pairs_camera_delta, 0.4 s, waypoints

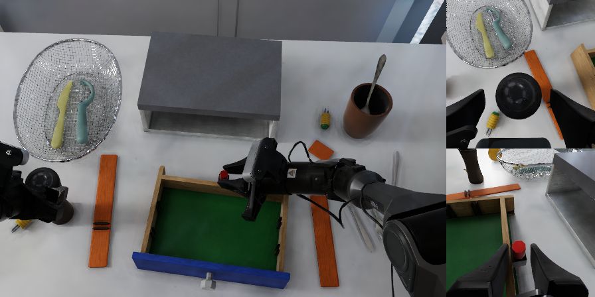R 9 53 885, -84 0 54, 30 -83 47, 27. L -311 63 780, 20 -15 97, 94 30 -14, 83. Camera 861, 3 -48 -87

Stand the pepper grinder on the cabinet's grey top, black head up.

R: position x=+23 y=-13 z=-31 rotation rx=+0.2 ry=+0.8 rz=+0.6 grip=+1 | L: position x=+4 y=+4 z=+31 rotation rx=-0.1 ry=-0.4 rz=-0.1 grip=+1
